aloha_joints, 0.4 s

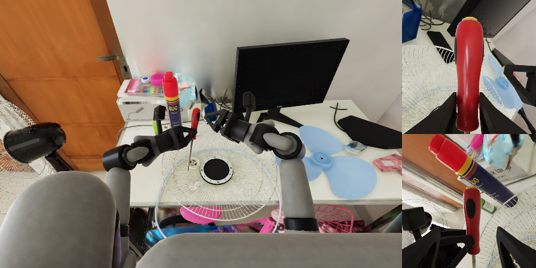R joints 19 -4 -10 -130 44 59 0, 528 36 228, 66 71 -22, 33 -54 -77, 59. L joints 17 15 11 -126 39 56 -34, 528 105 177, 62 -75 -22, -47 -58 66, 23. Torso joints 638. Base. Camera 64 58 645, 70 2 -72, 1 -100 -3
[0.295, 0.256, 0.189, -2.194, 0.676, 0.978, -0.600, 0.26, 0.337, -0.075, -0.171, -2.264, 0.776, 1.028, 0.001, 0.66, 0.638, 0.000, 0.000, 0.000]

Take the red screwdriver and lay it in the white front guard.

[0.295, 0.256, 0.189, -2.197, 0.680, 0.977, -0.600, 0.00, 0.343, -0.081, -0.178, -2.259, 0.771, 1.018, 0.004, 0.67, 0.638, 0.000, 0.000, 0.000]
